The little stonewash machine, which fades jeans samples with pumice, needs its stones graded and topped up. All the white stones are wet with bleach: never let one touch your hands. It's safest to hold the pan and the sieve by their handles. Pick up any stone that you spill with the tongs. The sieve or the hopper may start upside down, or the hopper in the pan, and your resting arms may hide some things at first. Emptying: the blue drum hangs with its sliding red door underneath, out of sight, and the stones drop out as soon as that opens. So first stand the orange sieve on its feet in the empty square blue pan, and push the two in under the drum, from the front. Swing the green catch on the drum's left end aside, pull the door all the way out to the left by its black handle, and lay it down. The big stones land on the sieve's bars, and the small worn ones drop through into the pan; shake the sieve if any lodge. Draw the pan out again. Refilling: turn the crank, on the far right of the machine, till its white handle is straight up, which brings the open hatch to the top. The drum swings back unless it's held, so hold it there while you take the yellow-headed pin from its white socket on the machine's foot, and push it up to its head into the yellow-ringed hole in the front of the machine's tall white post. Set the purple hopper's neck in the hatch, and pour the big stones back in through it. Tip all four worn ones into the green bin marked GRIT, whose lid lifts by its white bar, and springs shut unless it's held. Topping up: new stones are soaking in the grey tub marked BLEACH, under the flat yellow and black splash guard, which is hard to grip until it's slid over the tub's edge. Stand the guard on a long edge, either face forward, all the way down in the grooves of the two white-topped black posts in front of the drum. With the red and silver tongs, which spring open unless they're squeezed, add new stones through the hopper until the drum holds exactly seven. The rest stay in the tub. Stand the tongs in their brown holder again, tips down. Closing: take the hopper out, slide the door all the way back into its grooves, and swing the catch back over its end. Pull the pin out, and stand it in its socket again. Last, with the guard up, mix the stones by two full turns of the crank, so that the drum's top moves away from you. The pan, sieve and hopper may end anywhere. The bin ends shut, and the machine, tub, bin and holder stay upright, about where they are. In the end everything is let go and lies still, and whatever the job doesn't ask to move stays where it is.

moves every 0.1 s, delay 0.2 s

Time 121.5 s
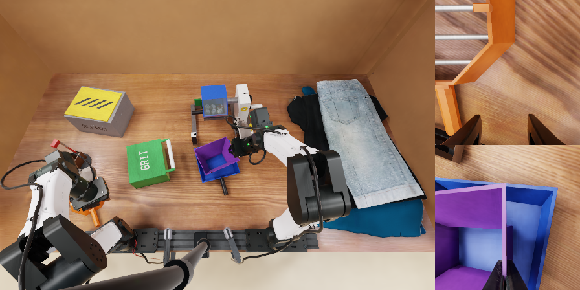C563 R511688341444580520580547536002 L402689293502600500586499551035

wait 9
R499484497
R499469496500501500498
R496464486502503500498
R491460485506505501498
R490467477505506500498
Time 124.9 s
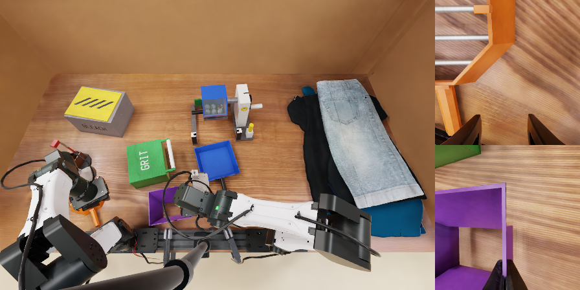C563 R472686292454584530589544512002 L402689293502600500586499551035

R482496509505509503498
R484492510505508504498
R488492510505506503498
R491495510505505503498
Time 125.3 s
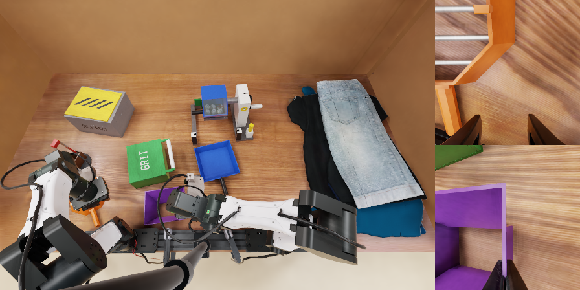C563 R468689292455583533589545508002 L402689293502600500586499551035

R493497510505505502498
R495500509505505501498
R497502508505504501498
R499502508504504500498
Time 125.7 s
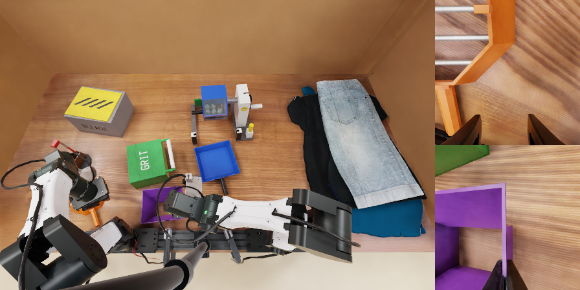C563 R466689292454582534588547507002 L402689293502600500586499551035

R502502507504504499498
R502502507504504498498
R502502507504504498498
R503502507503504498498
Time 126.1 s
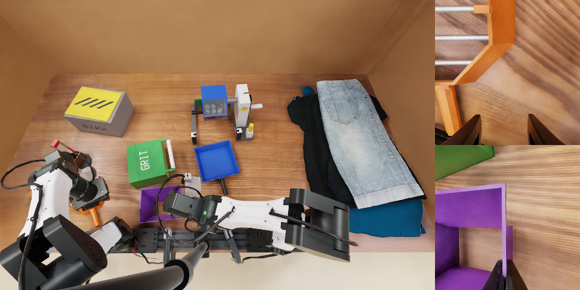C563 R465689292452581535587548508002 L402689293502600500586499551035

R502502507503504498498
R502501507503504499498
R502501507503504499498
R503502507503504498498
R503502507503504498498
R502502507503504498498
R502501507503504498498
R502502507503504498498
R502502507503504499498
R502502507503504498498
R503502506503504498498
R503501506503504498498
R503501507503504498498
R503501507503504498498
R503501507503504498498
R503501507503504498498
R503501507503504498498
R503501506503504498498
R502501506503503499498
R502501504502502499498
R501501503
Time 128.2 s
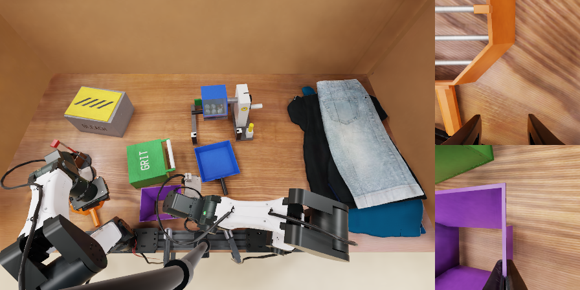C563 R466689293453580537588548507002 L402689293502600500586499551035

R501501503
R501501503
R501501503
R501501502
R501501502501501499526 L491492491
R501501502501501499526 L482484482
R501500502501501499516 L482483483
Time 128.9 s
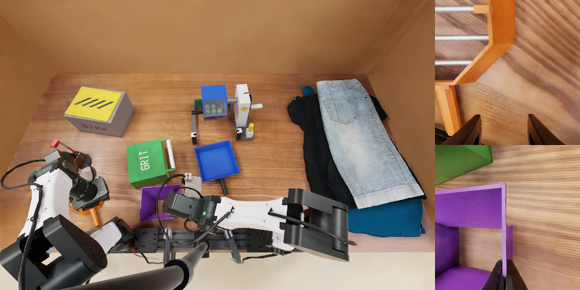C563 R466690293454581537588547507011 L400688293502600500585499552035

R500482499502501503500 L481484483501505502500
R499470496502501505500 L482486482500505501500
R495459496502500508500 L482486482500505501500
R494456496503500510500 L489497489500506501500
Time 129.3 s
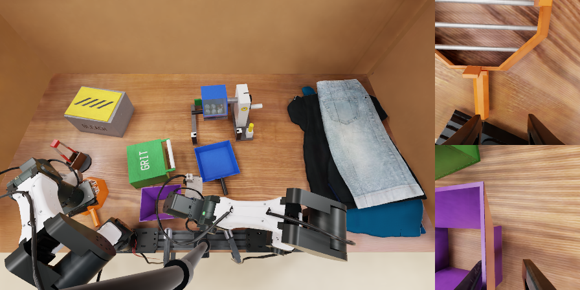C563 R469690293458583537590543506027 L393683287502600500583498555035

R495461495502500509500 L496507495499506500500
R498467494502500507500 L501512497499505499500
R497470496502500507500 L503515496498502498500
R496472497502501507500 L507517494498501497500
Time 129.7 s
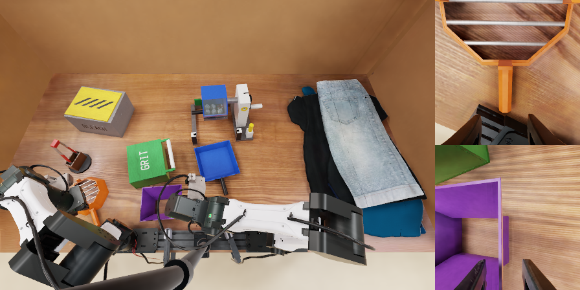C563 R470683290456581538589545506027 L389681285499600501585501552035

R496473498502501506500 L508517494498501496500
R496474498501500506500 L508516494498501496500
R495474498501500507500 L507516495498501496500
R495474497501500507500 L508516495498501496500
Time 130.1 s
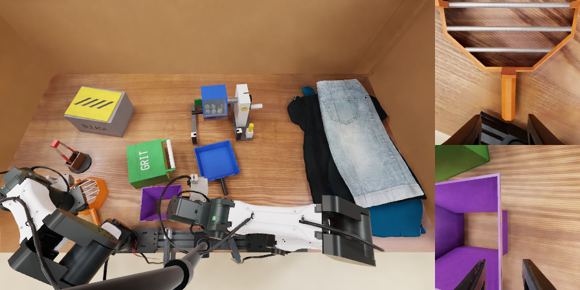C563 R472680289456581538589545506027 L389684284498600501586501552035

R494476498501500507500 L508514495498501497500
R493479499502500507500 L509511495498501497500
R493481500502500506500 L508510495498501497500
R493482500502500506500 L508509495498501497500
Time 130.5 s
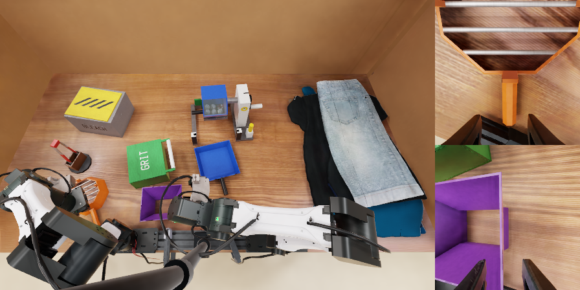C563 R473678288455581538588546506027 L389686284499600501586500551035

R493482501501500506500 L508509495498501497500
R493482501501500506500 L508509495498500497500
R493482500501500506500 L508509496498500497500
R493482500501500506500 L508509495498500497500
R493482501501499505500 L508509495498500497500
R493482501501499505500 L508509496498501497500
R492482501502499506500 L508509496498500497500
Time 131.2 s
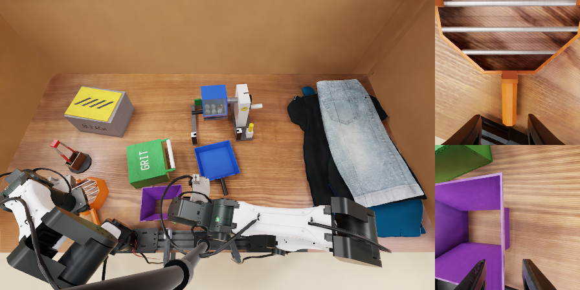C563 R473678288456581538589546505027 L389686284499600501586500551035

R492483500501499506500 L508508496498500497500
R492483500501499506500 L508508496498500497500
R492483501501500506500 L508509496498501497500
R492483501501499506500 L508509496498501497500
R492483501501499506500 L508508496498501497500
R492483500501499506500 L508508496498500497500
R492483500501499506500 L508509496498500497500
R492483500501499506500 L508509496498500497500
R492483501501499506500 L508508496498501497500
R493483501501499506500 L508508496498501497500
R493485500501499505500 L508509496498500497500
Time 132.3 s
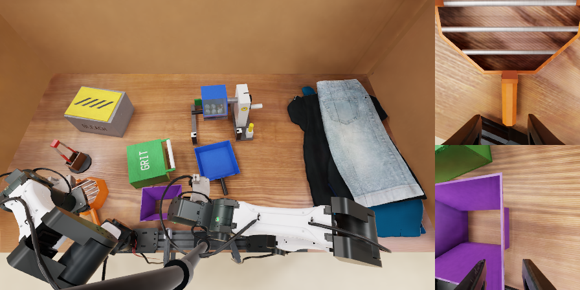C563 R473677288455581538588547505027 L389686284499600501586500551035

R493487500501499504500 L508509496498500497500
R493488500501499504500 L508508496498500497500
R494488500501500504500 L508508496498500497500
R495489500501500504500 L508509496498501497500
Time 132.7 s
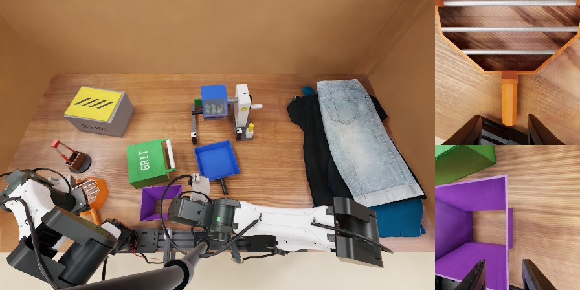C563 R472676288454580539588548505027 L389686284499600501586500551035

R495489500501500504500 L508509496498501497500
R495489500501499504500 L508511496498500497500
R495489500501499504500 L508513496498500497500
R495489500501499504500 L509515495498500496500
R495489500501500504500 L509516495498501496500
R495490500501500503500 L509516495498501496500
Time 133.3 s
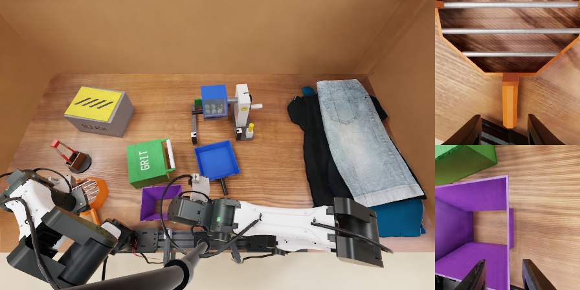C563 R472676288454580539588548506027 L388687284498600501586501551035

R495491500501500503500 L509516494497500496500
R495491500501500503500 L509516494497500496500
R496492500 L509516494497500497500
R496492500 L509517494498500497500
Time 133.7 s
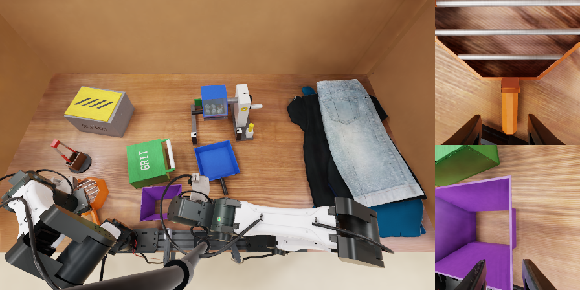C563 R472675288453579539587549506027 L388689284499600501586500551035

R496492501 L509519494498500496500
R496492501 L509522493498500496500
R496492501 L510523493497500496500
R496492501 L511519493497501496500
